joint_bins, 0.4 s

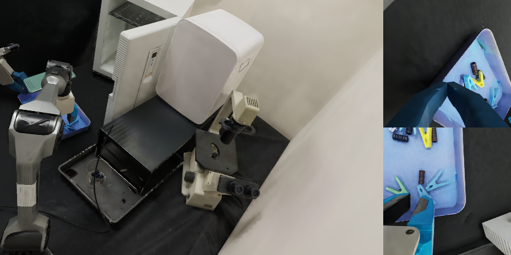R joints 47 112 -96 0 58 105, 341 48 61, 18 19 -96, 96 -24 14, 18. L joints 29 87 -48 -43 55 146, 329 276 47, 46 -37 -81, 53 -61 59, 0. Camera -109 -565 900, 71 23 -67, 57 -75 35

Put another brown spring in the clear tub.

128 128 128 128 128 128 28 127 128 128 128 128 128 0
